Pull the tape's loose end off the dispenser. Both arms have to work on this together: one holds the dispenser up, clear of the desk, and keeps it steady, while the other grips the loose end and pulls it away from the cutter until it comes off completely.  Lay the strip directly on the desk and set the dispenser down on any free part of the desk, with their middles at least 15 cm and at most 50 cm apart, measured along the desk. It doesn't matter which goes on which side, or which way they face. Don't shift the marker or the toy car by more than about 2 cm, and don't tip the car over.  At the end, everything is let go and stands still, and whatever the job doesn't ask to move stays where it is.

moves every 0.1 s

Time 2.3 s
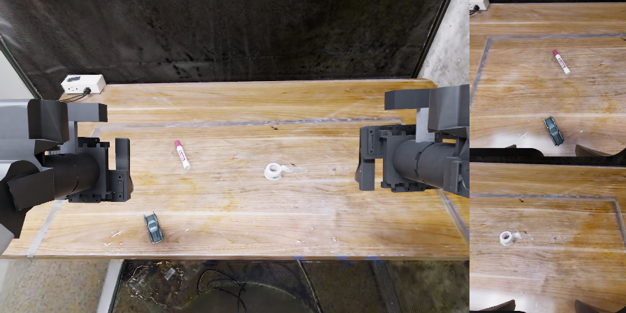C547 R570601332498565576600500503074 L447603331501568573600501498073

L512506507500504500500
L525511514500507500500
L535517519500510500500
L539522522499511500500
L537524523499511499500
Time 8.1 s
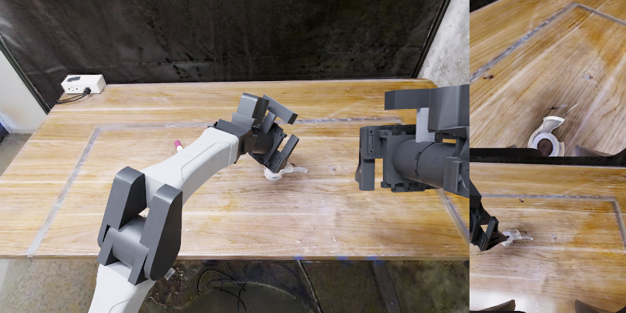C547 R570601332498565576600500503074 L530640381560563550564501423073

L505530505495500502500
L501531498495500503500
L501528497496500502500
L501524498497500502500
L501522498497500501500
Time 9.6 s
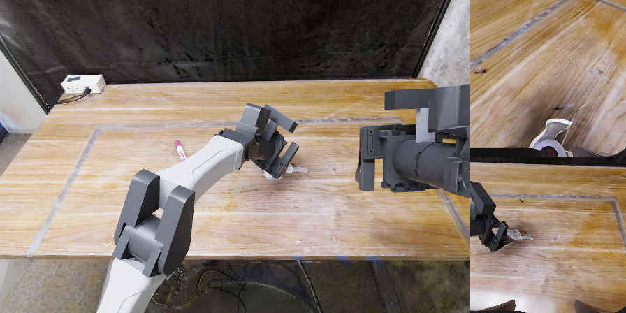C547 R570601332498565576600500503074 L532651384559564549564500423073

L500516497497500502500
L500512497
L501504498
L501497499
L501496499
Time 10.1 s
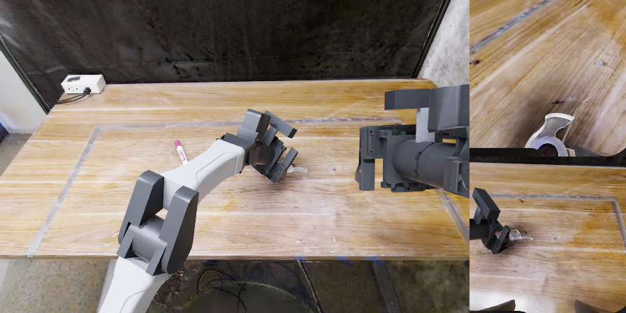C547 R570601332498565576600500503074 L532655384558566548564499423073

L501496499
L501496499
L500496500
L499496501
L499495501
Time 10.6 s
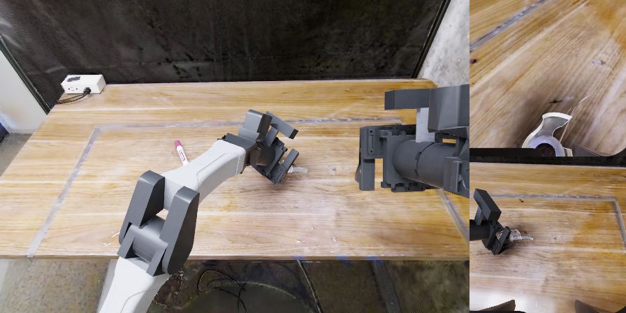C547 R570601332498565576600500503074 L532655383558567547563499423073

L499495502
L500495502
R497506507501493501500 L500495502501500499460
R494513515503485502500 L500495502501500499460
R490520521504478503500 L500496501501500499460
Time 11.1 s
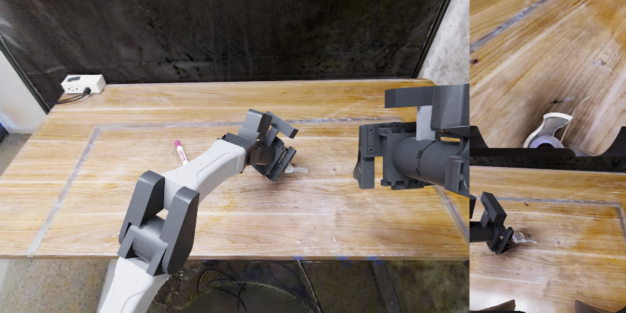C547 R569600334495563577600501507074 L532655383558567547564499423051

R489528524503475503500 L500496501501500499460
R486531523502473503500 L500482501501500499460
R484528523503472503500 L500467501501500499460
R487519517504477503500 L500465501
R487518516504478503500 L499455498501504499490
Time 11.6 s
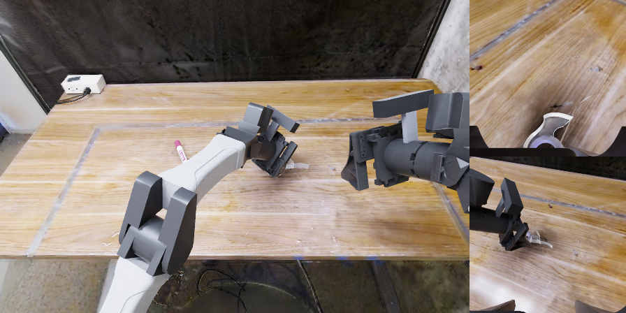C547 R566609343470560574594504535074 L533650384558566548564500423051

R487520516504477503500 L497453491500508499490
R489520513503480502500 L496461489499509500490
R490520513502481502500 L492468476500512500490
R490517513504480502500 L487476465500513500490
R491514514504481503500 L483482460499513500490
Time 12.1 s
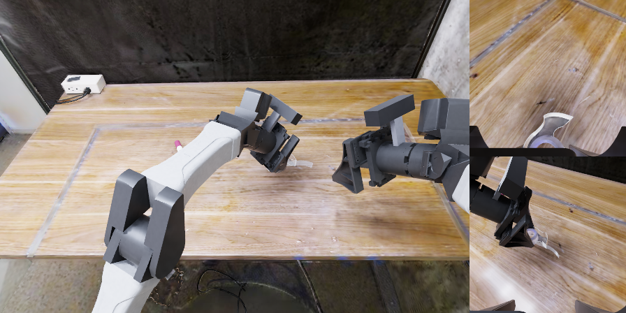C547 R563616348452557567584506554074 L531639375562568539555497417051

R491515518505478503500 L490484478502510499490
R490514521506476504500 L497487496505507497490
R488516523507474504500 L499493504505504498490
R487519521507473504500 L497498503503502499490
R489514512505479503500 L496497503502502499490
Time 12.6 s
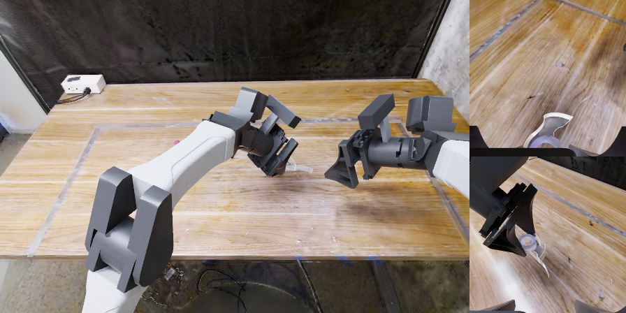C547 R560622357434551556566504575074 L530636371565567536550498414051

R490513508504480504500 L497497503
R491512506503482504500 L497497502
R492513508502482504500 L498497501
R494514502500487503500 L500497500
R494514498499488503500 L502496500
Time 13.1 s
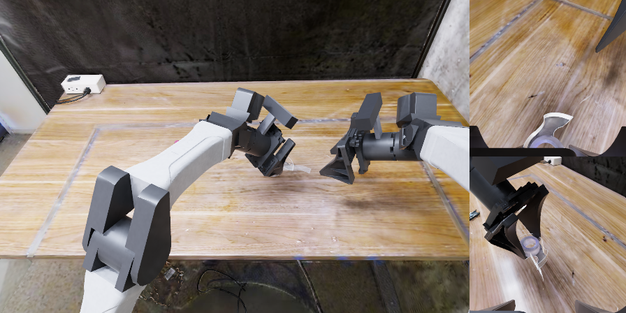C547 R558625362424546545551501586074 L529636371566567536549498413051

R495512497498490503500 L502496500
R496511501499490503500 L501497500
R496513501498490503500 L501498500
R495514499498491504500
R495514499498491504500
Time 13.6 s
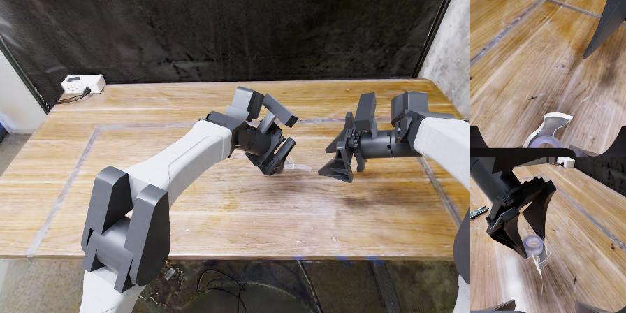C547 R557627365419545538542499591074 L529635372566566536549499413051

R496512497497493504500
R497510496497495503500
R498507495497497503500
R498506495497498503500
R498506496497498503500
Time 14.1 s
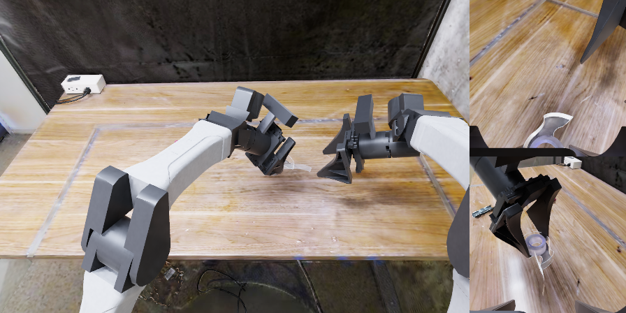C547 R556628365417544534538500593074 L529635372566566536549499413051

R499506497497498502500
R500506497498499502500
R500505497
R500503498
R500503498
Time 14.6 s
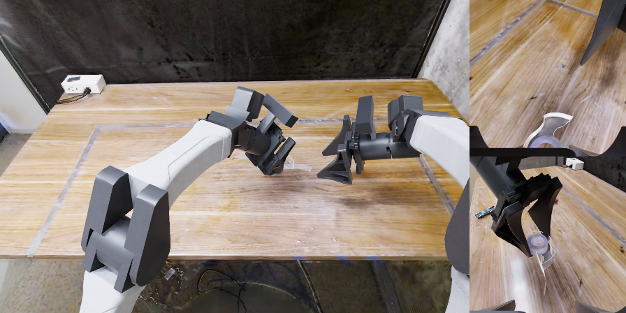C547 R556629364416543532537502593074 L529635372566566536549499413051

R499503498
R500503498
R500503498
R500502499
hold
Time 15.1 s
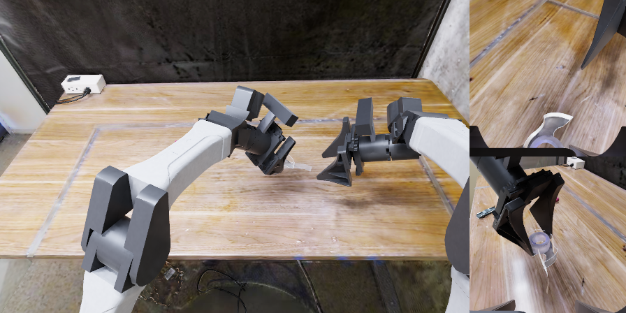C547 R556630363415543532536503593074 L529635372566566536549499413051

hold
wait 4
R492505505502500500486
R485510508502500500486
R485509508502500500495
R482506510502500500491
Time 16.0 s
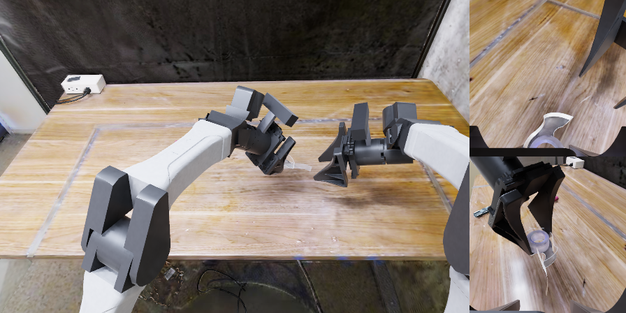C547 R554633365415542533537502593056 L529635372566566536549499413050

R482504511502500499482
R484506510501501499493
R486507508500501499507
R490507507
R492508506499502498487
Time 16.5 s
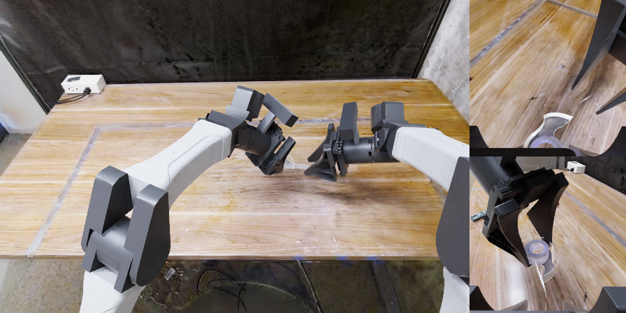C547 R549633367414540533536500593039 L529635372566566536549499413050

R492509506499502498487
R490510505498501498494
R490510505498501498507
R492509505498501498500
R495508504498501498500
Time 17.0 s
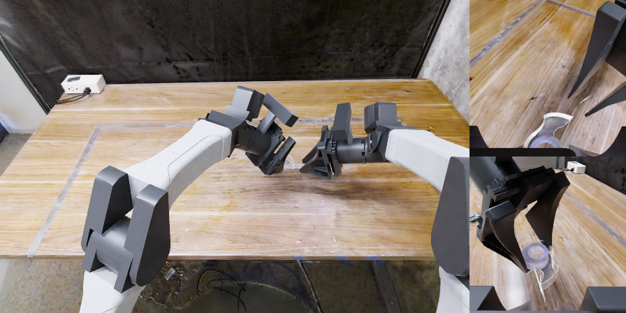C547 R546634368414540533536500593030 L529635372566566536549499413050

R498507503498502498500
R498506502498501498500
R498506502498501498500
R498506502498501498500
R498505502
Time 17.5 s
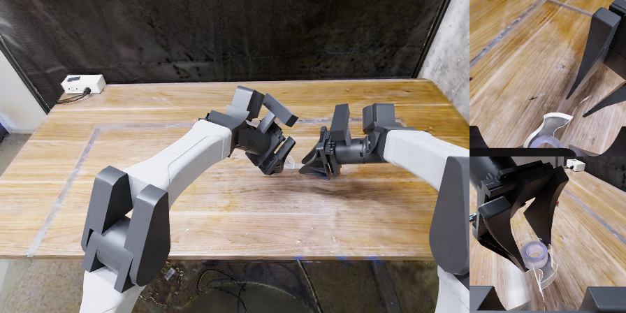C547 R546636368415541533537500593030 L529635372566566536549499413050

R498502501
hold
R501497502
R501497502
R501497502
R501497501
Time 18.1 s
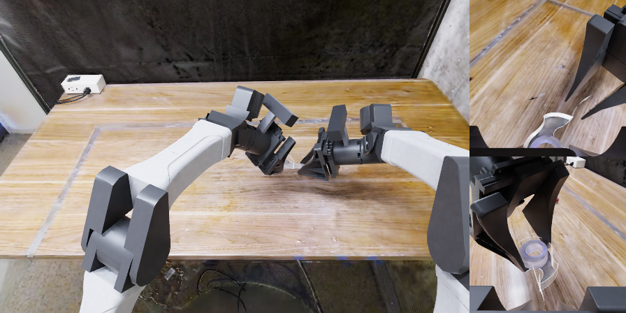C547 R545637368416542533537501593030 L529635372566566536549499413050

R501497501
hold
hold
hold
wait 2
R500500498500500500484
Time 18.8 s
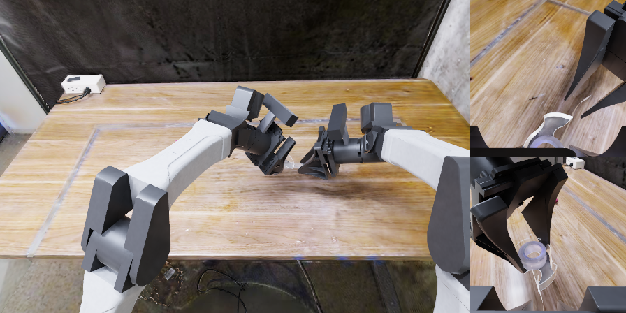C547 R545636369416542533537501593025 L529635372566566536549499413050

R499500498500500500484
R499500498500500500479
R500500498500500500494
R500500498500500500495
L500501498
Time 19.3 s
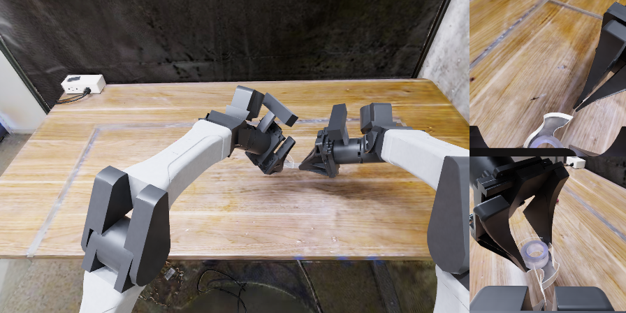C547 R545636368415542533537502593001 L529635372566566537549500413050

L500501498
L500501498
R503500499 L501501498
R506500498
R512499497
R517499495
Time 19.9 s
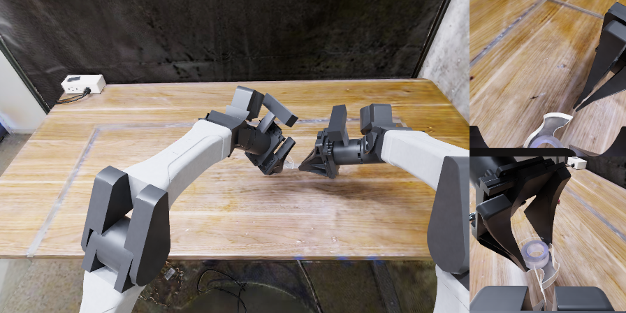C547 R545636368415541532536501593001 L529635372566566536549499413050

R524499492
R528499492
R529499492
R517497494
R509495496
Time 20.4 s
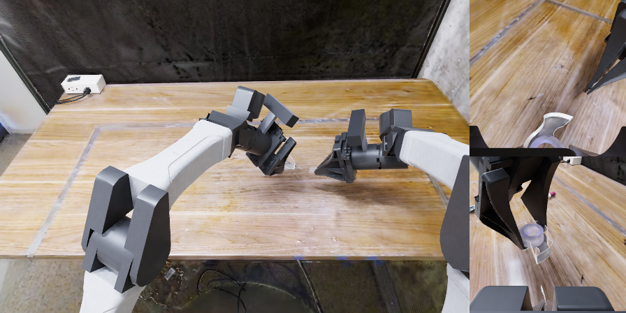C547 R555638365416543534538502592001 L529635371566566535548498413050

R507493498
R507493499
R507493499
R510494498
R510494498
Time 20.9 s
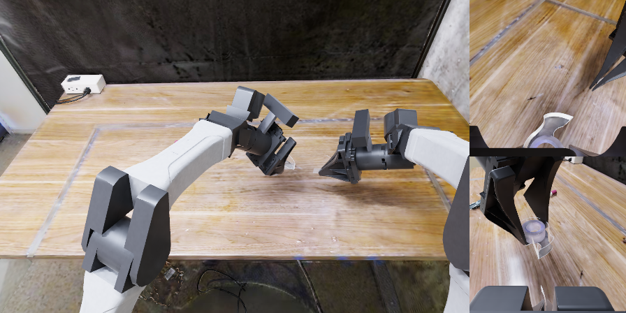C547 R557637364416543534537500593001 L529635371566566535548498413050

R507495499
R503495500
R500495501
R499496501500499503499
R499496502500499503499
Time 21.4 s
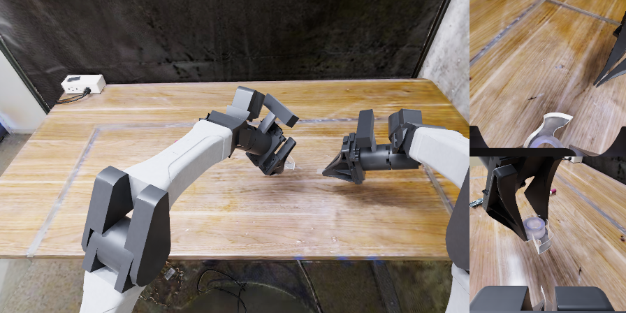C547 R559637364417544534537500593001 L529635371566566536549499413050

R499496502500499503499
R499497502
hold
R499502499
R500503499
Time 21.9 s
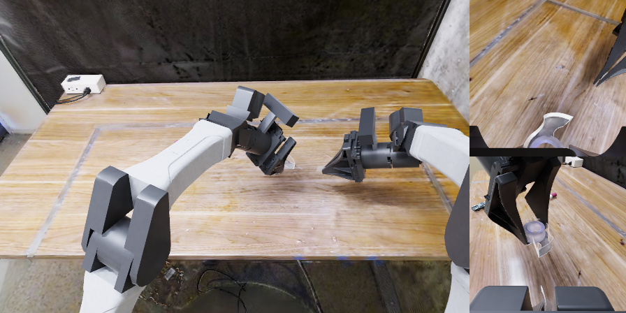C547 R559636364415542533537501593001 L529635372566566536549499413050

hold
hold
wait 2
R514506500 L499514500
R527512500 L499527500
R533515499 L499533499
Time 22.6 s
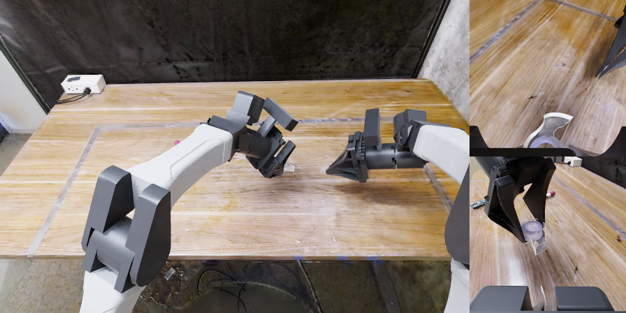C547 R562637365415541533537500593001 L529638372566566536549499413050

R535522496498500499499 L499538500
R528523494498498500499 L501536503
R520521494498497500499 L502533504
R511521494498497500499 L501525504
R505519494 L501515503
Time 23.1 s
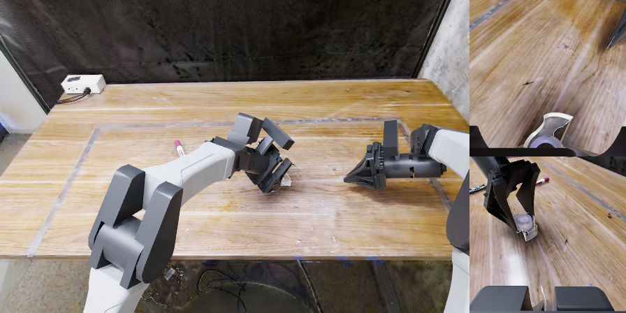C547 R575647365416542533538502593001 L529652370566567535549498413050

R502517496 L501508503
R502515498 L501505503
R503512499 L500506502
R503509500 L500507500
R502509500 L499509499
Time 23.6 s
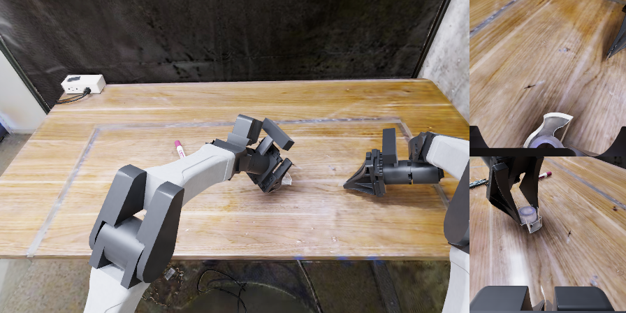C547 R576651364415542532536503593001 L530652372567565537549500413050

R501509500 L498511498
R500511500 L498512497
R500511501 L498511497
R500510500 L498510498
R500509499 L499508498
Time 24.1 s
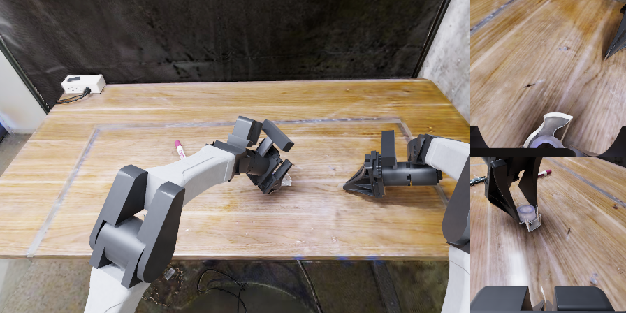C547 R577653365415542532536502593001 L529653372566565537549500413050

R499508499 L499508498
R499507498 L499507498
R499507498 L499505499
R499507497 L499502499
R499507497
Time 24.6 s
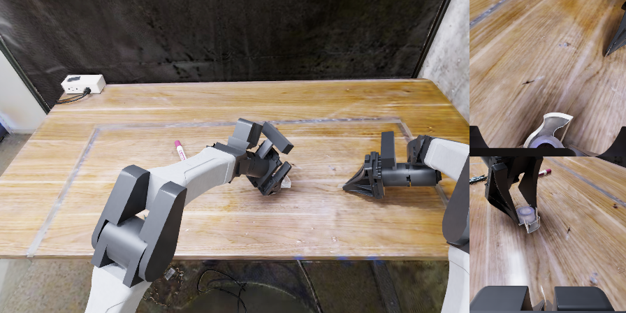C547 R576654364415542532536502593001 L529655371566566536549499413050

R499505498
R500502499
hold
hold
R500499500500500500539 L500499500500500500525
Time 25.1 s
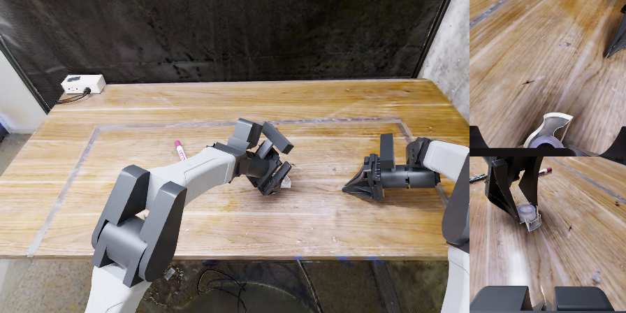C547 R576655364415542532536503593005 L529655371566566536549499413051

R500498500500500500539 L500499499500500500525
R502489499500500500532 L498488499500500500524
R504480499500500500510 L497476498500500500505
R513469495 L490461495
R522459494 L484448491
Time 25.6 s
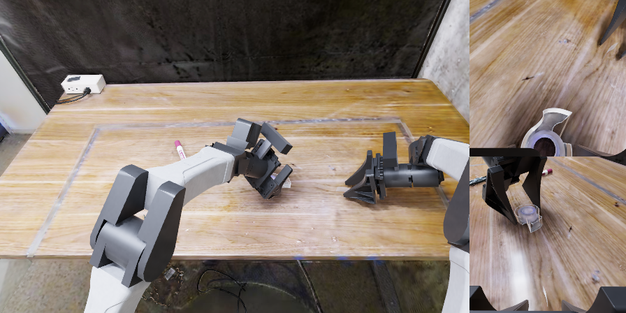C547 R578652364415542532536503593040 L527654370565567535549497413074

R531456490501500499533 L477440487
R534460484500500500533 L474438485503501498500
R521476484498499501522 L483454487503502498500
R506491485496498501500 L492472490
R495500488495497502500 L500487492
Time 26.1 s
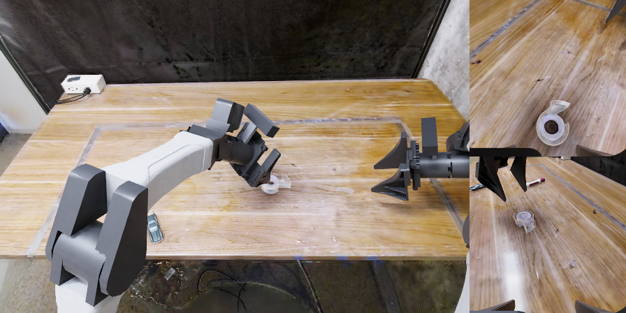C547 R591640362417542536539498592074 L519639369565565539551500414074

R491501493496497501500 L503493491499503500500
R493500496497498500500 L503491492
R494499499 L504489494
R496498500 L504489495
R498498500 L503488497
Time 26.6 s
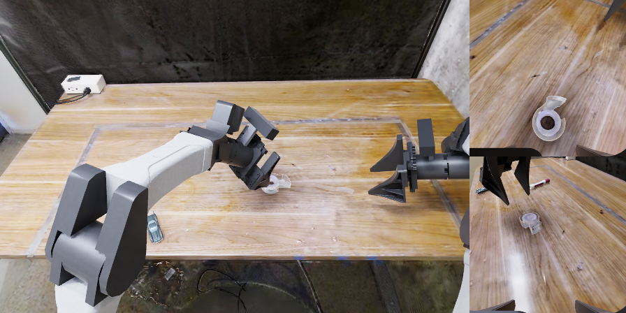C547 R588641360415541533537502593074 L519640367565567536550498413074

L502489499
R503500500 L501491501
R503500500 L501495501
R502500500
hold
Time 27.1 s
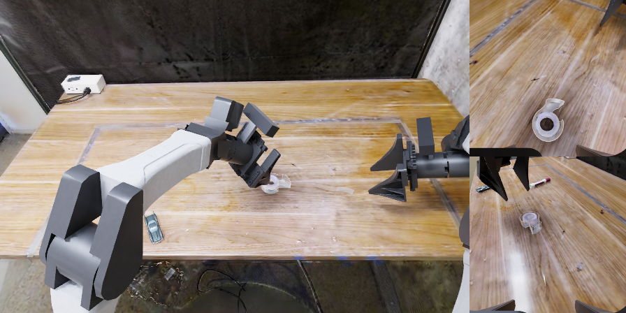C547 R589640360415542533537502593074 L519637367566566537550499413074

hold
hold
hold
hold
hold
